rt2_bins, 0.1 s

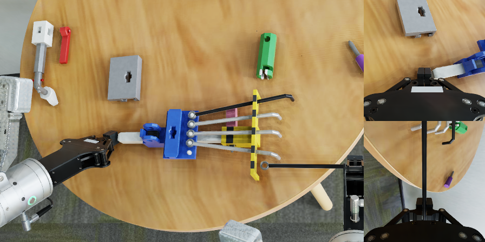R 454 -211 46, 77 1 -63, 63 2 77, 4. L 493 138 14, 59 -35 -72, -21 -94 29, 0. Camera 309 -208 715, 28 31 -91, 10 -95 -29

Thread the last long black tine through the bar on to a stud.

0 128 128 125 128 133 128 255 128 127 128 128 128 128 255
